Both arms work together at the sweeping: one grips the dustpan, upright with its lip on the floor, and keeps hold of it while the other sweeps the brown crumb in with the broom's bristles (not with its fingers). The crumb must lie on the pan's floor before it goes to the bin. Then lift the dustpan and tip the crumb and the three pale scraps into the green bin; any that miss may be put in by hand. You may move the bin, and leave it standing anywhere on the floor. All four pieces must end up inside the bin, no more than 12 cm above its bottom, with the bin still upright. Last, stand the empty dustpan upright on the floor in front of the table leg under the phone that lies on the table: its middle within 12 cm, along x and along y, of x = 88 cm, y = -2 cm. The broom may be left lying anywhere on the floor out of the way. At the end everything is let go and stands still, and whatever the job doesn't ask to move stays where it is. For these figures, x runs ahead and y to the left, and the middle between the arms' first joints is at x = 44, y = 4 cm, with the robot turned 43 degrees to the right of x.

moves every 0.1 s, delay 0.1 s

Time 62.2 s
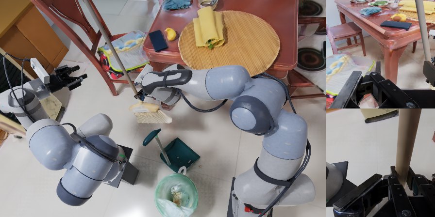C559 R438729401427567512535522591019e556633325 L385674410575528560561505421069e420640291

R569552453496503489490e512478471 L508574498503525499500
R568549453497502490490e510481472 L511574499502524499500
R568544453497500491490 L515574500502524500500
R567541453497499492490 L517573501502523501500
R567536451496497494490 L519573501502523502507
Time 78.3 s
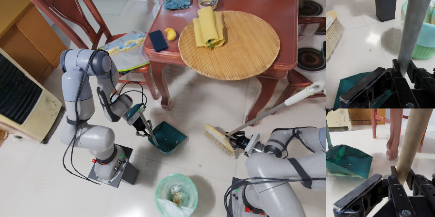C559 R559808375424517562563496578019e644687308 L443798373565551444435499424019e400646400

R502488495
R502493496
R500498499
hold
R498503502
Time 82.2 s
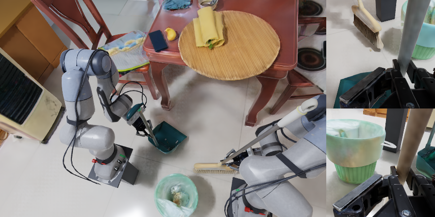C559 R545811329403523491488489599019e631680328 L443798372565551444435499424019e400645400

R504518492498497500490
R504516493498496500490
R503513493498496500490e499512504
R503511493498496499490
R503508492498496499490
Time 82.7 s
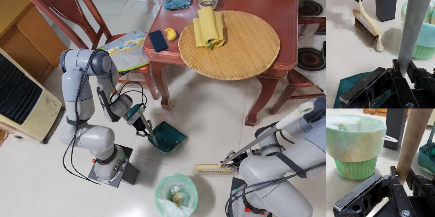C559 R545817329403522491488489599019e632685328 L443798372565551444435499424019e400645400

R503506492498496499490
R503506492498496499490
R503506492498496499490
R503506492498496499490
R503506492498496499490
R503506493498496499490
R503506496498497499490
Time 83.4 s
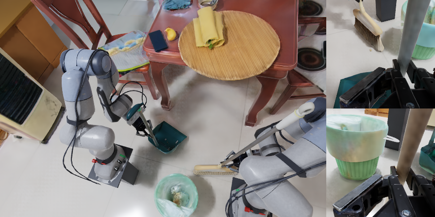C559 R545817328403522489487489599019e631685329 L443798372565551444435499424019e400645400

R503506498
R502506499
R502506500
R502505500
R502505500
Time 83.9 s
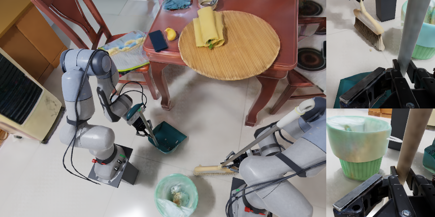C559 R545817327403521487484491598019e631686329 L443798372565551444435499424019e400645400

R501505500
R501505501
R501505501
R501505501
R501505501
R501505501
R501505501
R501505504
R501505508
R501505515
R501505521
R501505526501501498490
R500505530501502498490
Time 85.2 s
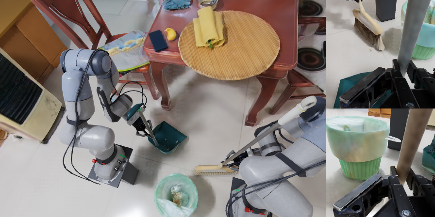C559 R546817329403521486484492598019e630686330 L443798372565551444435499424019e400645400

R501505531502504498490
R501505532502506499490
R501504532502508499490
R501503534502509499490
R501503533502510500490
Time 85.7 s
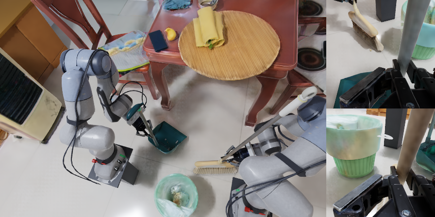C559 R547818336403522487485493599019e630686331 L443798372565551444435499424019e400645400

R501503531502510500490
R500502525503509500490
R499501521503508500490
R499501518503508500490
R499501517503507500490
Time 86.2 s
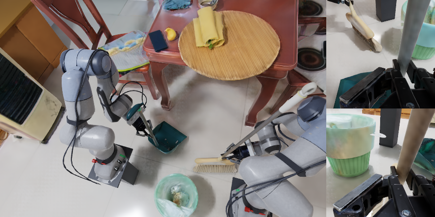C559 R548818341403522489488494599019e630686331 L443798372565551444435499424019e400645400

R499501517503507500490
R499501517503507500490
R499501516503507500490
R498500514503506500490
R498499509503504500490
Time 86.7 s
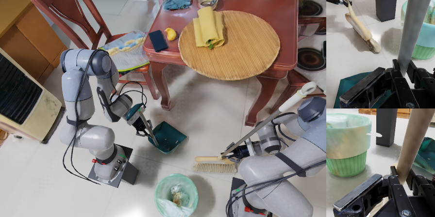C559 R548819343403523493492494599019e630687330 L443798372565551444435499424019e400645400

R498498505503502500490
R498497502
R499497500
R499497499
R499498498
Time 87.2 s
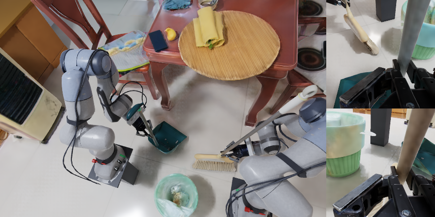C559 R548819345403523497495492599019e631688329 L443798372565551444435499424019e400645400

R500498498
R500498497
R500498497
R500498497
R500498497
R500498497
R500498501
R501498505500501500490
R502498514500503500490
R503498522500505500490
R505498529500507500490
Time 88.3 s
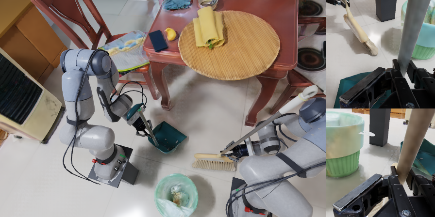C559 R547819346403523498496491600019e631688329 L443798372565551444435499424019e400645400

R507499534500508500490
R509499538500508500490
R510499540500509500490
R510500540500509500490
R509501539499509501490
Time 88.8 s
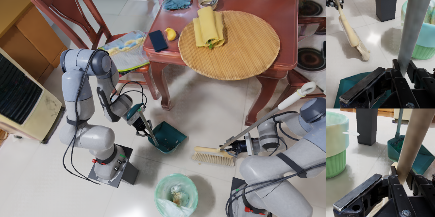C559 R548818356403523507505490599019e631687329 L443798372565551444435499424019e400645400

R509501538499509501490
R508502538498509501490
R507503539498509502490
R506503540498509502490
R506504539497509502490
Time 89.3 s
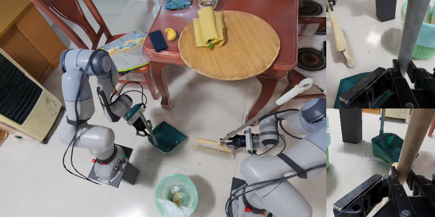C559 R550817367404525516513488598019e632687329 L444798372565551444435499424019e400645400

R505504539497509503490
R504504533497508503490
R503504528497507504490
R502503516497505504490
R502501507496502504490
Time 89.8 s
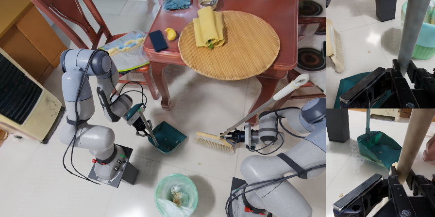C559 R551817376406525523520487597019e632688329 L444798372565551444435499424019e400645400

R501498495496499504490
R500495486496497503490
R500486482496496503490
R500477480496495503490
R501468482497495503490
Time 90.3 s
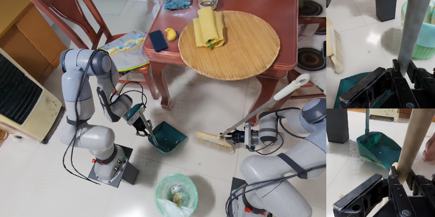C559 R550817375406525523521488597019e632688328 L443798372565551444435499424019e400645400

R502459486497495503490
R503457488498495503490
R503456491498496503490
R502463492497497504490
R501470493497497504490
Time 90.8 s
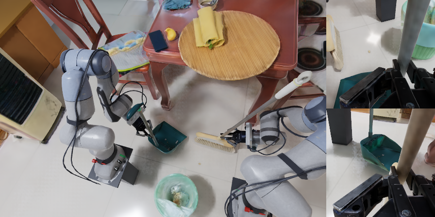C559 R551811373406526522519488597019e632682327 L443798372565551444435499424019e400645400

R500475494496498505490e499483496
R499478495496498505490
R499479496496498505490
R500480496497498505490
R501482496497498504490
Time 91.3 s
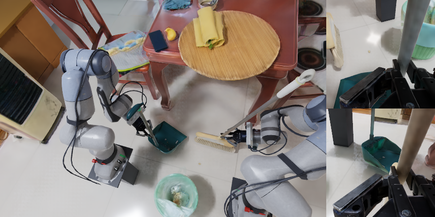C559 R550808372405525521518488598019e631679327 L444798372565551444435499424019e400645400

R502487496497498502490
R502493495498498501490
R501498496
R500501497
R500503499
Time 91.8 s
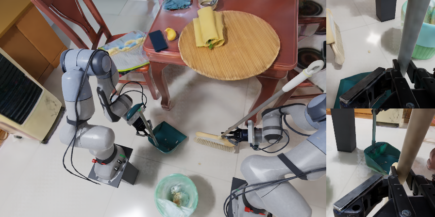C559 R551804371404523519517491598019e631676326 L444798372565551444435499424019e400645400

R500503500
R500503501
R499503502
R499503502
R499503502
R499503502
R499503502
R499503502
R498502494500498500490
R497502486501495499490
R495501469501489497490
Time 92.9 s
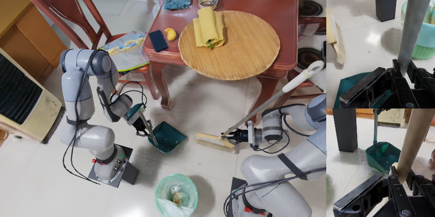C559 R551804370404523517516491598019e631676326 L444798372565551444435499424019e400645400

R492500455502485495490
R490500442502483494490
R490499434502482493490
R495499430502484493490
R499500429502486494490
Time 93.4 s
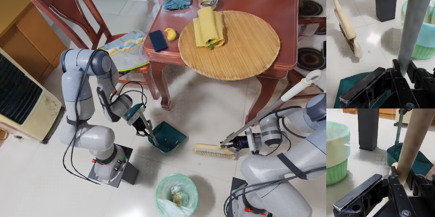C559 R547806354403524502499490600019e631676326 L444798372565551444435499424019e400645400

R502502435502489495490
R504506441503491495490
R504511458503494495490
R503515471503496496490
R502516483502497497490
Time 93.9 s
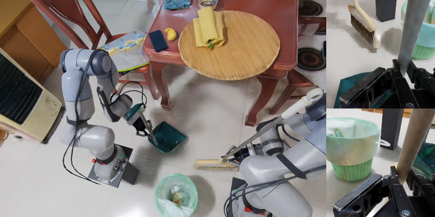C559 R547809333404526492489490599019e631675326 L444798372565551444435499424019e400645400

R500517489502497497490
R499517492502497498490
R500516494502497498490
R501513496502497498490
R501511497503498498490
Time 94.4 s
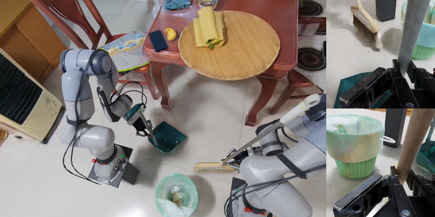C559 R546812330404527491488490599019e631678327 L444798372565551444435499424019e400645400

R502509497503498498490
R502508497502498498490
R502507497502498498490
R501506497502498498490
R500504498
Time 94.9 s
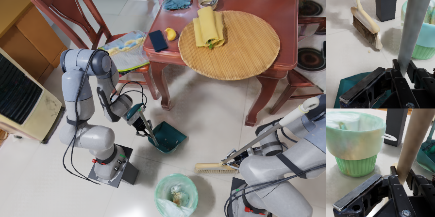C559 R547814330404528490487489598019e631679327 L444798372565551444435499424019e400645400

R499502500
hold
hold
hold
hold
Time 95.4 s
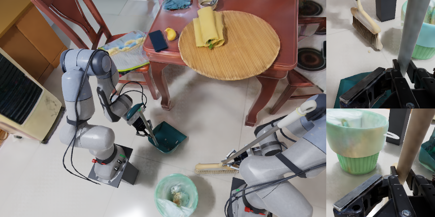C559 R547815329405529489485488598019e630679328 L444798372565551444435499424019e400645400

R500502503
R500505505
R500506510
R499508514
R498506519
R497504522
R496501526
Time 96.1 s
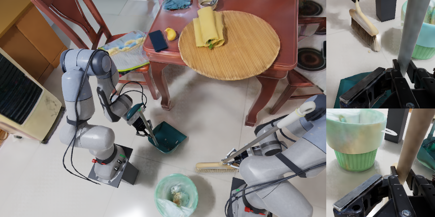C559 R548817333405529489485486598019e630681329 L444798372565551444435499424019e400645400

R497501529
R497501530497502500490
R497501530497503500490
R497501529497504500490
R497501529497506500490
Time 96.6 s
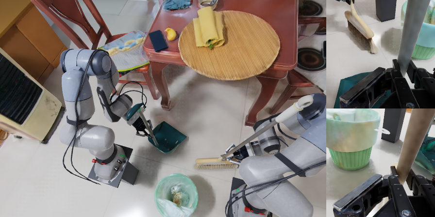C559 R548817339405529488484486598019e628681331 L444798372565551444435499424019e400645400

R498501529497507500490
R498501530497508500490
R499500531497508500490
R499500533498509500490
R500501535498509500490
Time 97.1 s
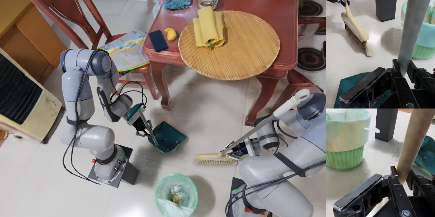C559 R547817347405529493489486598019e628682331 L444798372565551444435499424019e400645400

R500501536498510500490
R501501536497510500490
R502501536497510501490
R503501537498511501490
R504501538498511501490
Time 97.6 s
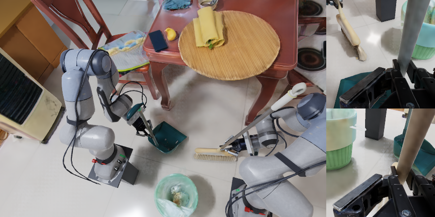C559 R548817355405530499495487599019e628682332 L444798372565551444435499424019e400645400

R505501538498511501490
R505501538498511501490
R506501538498511500490
R506501538498511500490
R507501537498511500490
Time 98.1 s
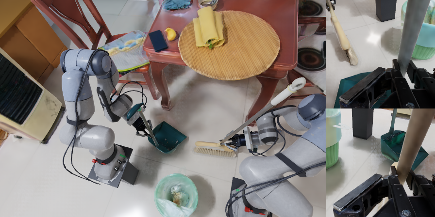C559 R549817365405529507503486599019e629684331 L444798372565551444435499424019e400645400

R507501537498511500490
R508501537498511501490
R509501538498511501490
R508501534497511501490
R508501531498510500490
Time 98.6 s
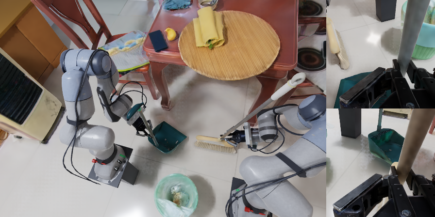C559 R551817373405529514510486599019e629685331 L444798372565551444435499424019e400645400

R505500520498507500490
R502499510498504500490
R500497501498502500490
R498496495498501500490
R497489491498500500490
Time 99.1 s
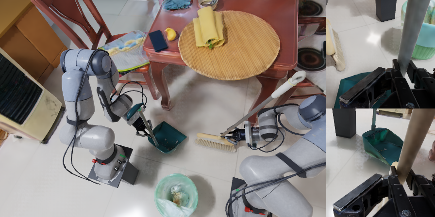C559 R552817376406529516513486598019e629685331 L444798372565551444435499424019e400645400

R496483488498499500490
R498473489
R500463492
R502458495
R503456496
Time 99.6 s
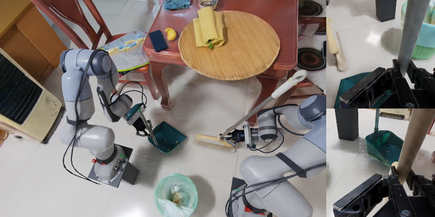C559 R550815373405528515512487599019e629684330 L444798372565551444435499424019e400645400

R504464496e495462491
R503472496e495470494
R502478497
R501482499497501501490
R500484500497501501490
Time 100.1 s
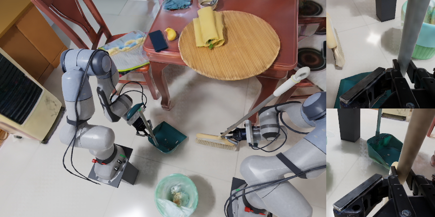C559 R551809372405529514510486599019e629676329 L444798372565551444435499424019e400645400

R501484500497502501490
R501486500497502500490
R502488500
R501492500
R501496501
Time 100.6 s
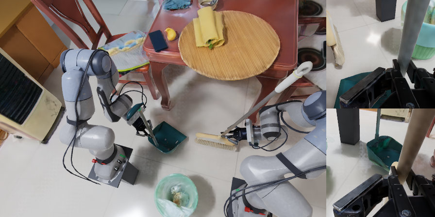C559 R551805372405529514511488599019e628674328 L444798372565551444435499424019e400645400

hold
R498502502
R498503502
R498503502
R498503502
R499503502
R499504501
R499504501
R499504501
R500504501
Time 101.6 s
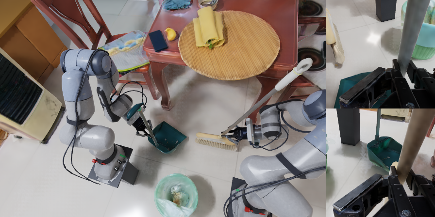C559 R551804372405529514511489599019e628672328 L444798372565551444435499424019e400645400

R500503502
R501503503
R502502503
R502502503
R502501502
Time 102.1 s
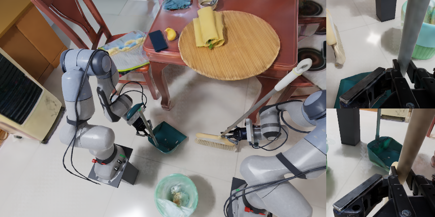C559 R551805372405529514511489599019e628673328 L444798372565551444435499424019e400645400

hold
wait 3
R500500500501501500490
R502500502501504500490
R504501504501509500490 L507500496
R506501505500513500490 L514501492
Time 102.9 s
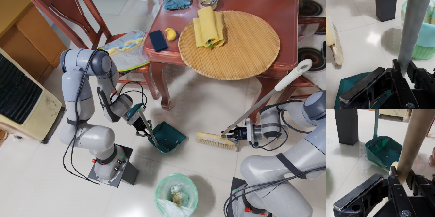C559 R552805374406529518515489598019e629674327 L444798372565551444435499424019e401646399

R507500503500516500490 L531501482500501500490
R507499501500517500490 L544502474500502500490
R506498500500518500490 L553504466500503500490
R506497500500518500490 L555504462501504501490
R505501500500517500490 L555505461501503500490
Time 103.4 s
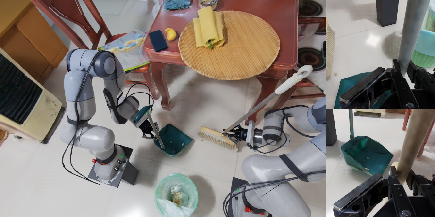C559 R556807378413530539537489592019e634676322 L458798364564550442434498425019e408647398

R505506500500516499490 L554505463
R502512498500511499490 L553506464
R499517497500506500490 L552508464
R496517496 L552509464
R496517498 L552509463
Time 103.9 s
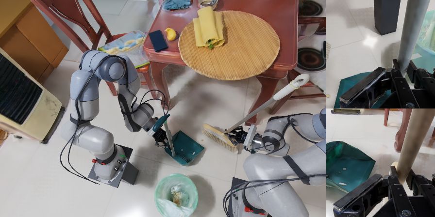C559 R557810378419530551550489586019e638680317 L478799349563551441433497426019e420650396

R498516499 L544515470
R500514499 L535520476
R500510497 L523523487
R500507496 L514523495
R499505495 L509522500
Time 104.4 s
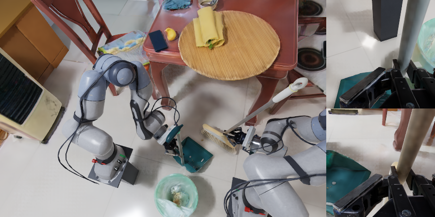C559 R557814379420529552551490585019e639685317 L489803339562551440432497427019e429656395

R499504495 L506521503
R499504495 L505518504
R499503495 L505515503
R498502497 L505511502
R498501499 L504509503
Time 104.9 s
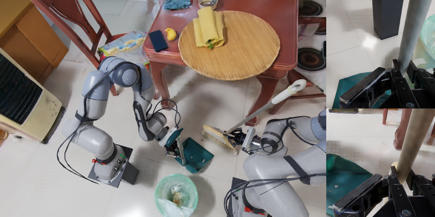C559 R557815378420530552551489585019e639685317 L489808339563550440432498427019e430662397

R499499500 L504509503
L504509503
R502498501 L504509503
R502498500 L504509503
R502498500 L504509503
R501498500 L504509503
R501497500 L504509503
R501498501 L504509503
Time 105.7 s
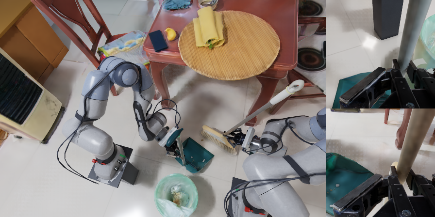C559 R556815378419530551550489586019e639685318 L489808339563550440432498427019e430662397

R501498500 L504509503
R501498500 L504509503
R501498500 L504509503
R499501498 L505505505500500501490
R498503497 L505501507497500502490
R493505492 L505501506497500502490
R489507487 L505501506498500502490
R483507482 L502502504
R478507478
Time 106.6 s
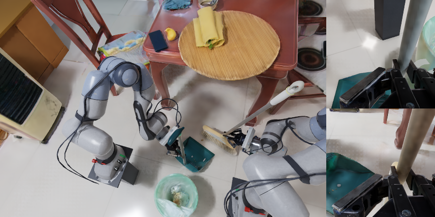C559 R556816377420530551550489586019e639686318 L491808340563550440433497426019e430662398

R475506476
R475505475
R475504475
R476503475
R477503476
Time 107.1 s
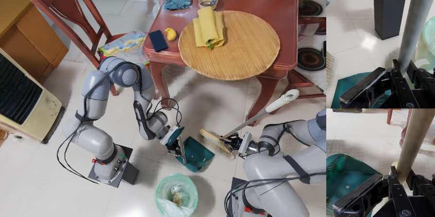C559 R550817370419530551550488586019e639687318 L491808340562550440432496427019e430662398

R477502476
R477502476
R477502475
R477502475
R476502474
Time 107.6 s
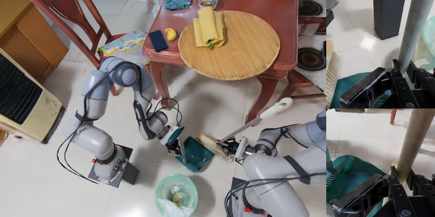C559 R544817364420530551550488586019e640689317 L491808340562550439432496427019e430662398

R474501472
R473500471
R476499475499493501490
R480498479499488501490e493498511
R484498483499483501490
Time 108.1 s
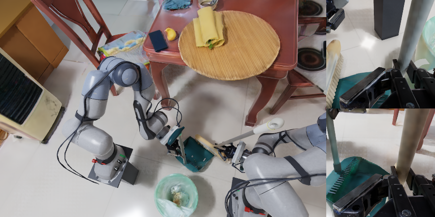C559 R540816358420530552550487586019e641691316 L491808340562550439432495427019e430662398

R485498484498479500490
R488499487497477500490
R490499489496477500490
R491499489496479500490
R492500488496482500490
